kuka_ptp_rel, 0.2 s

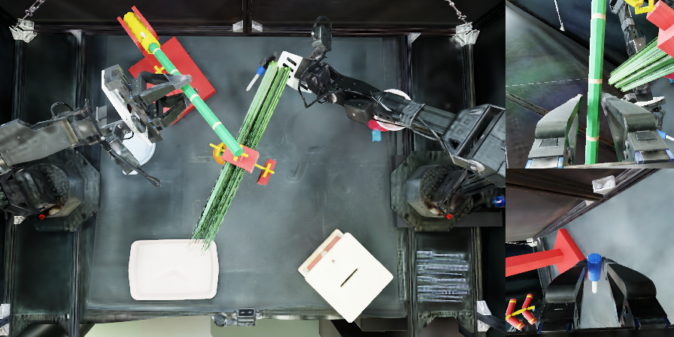R joints -37 12 29 15 -4 61, 303 -48 107, 48 63 -61, -15 -63 -76, 16. L joints 29 -30 45 28 -28 31, 162 94 404, 27 -95 14, -47 -26 -85, 21. Camera -6 4 1005, 6 -2 -100, 0 -100 2

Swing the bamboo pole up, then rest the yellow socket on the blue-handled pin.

R: PTP_REL {A1 -0.07, A2 1.14, A3 -1.28, A4 -1.39, A5 -3.28, A6 2.40}
R: GRIP(0.0)
L: PTP_REL {A1 0.86, A2 -0.09, A3 -0.75, A4 1.18, A5 0.07, A6 -3.13}
L: GRIP(19.3)
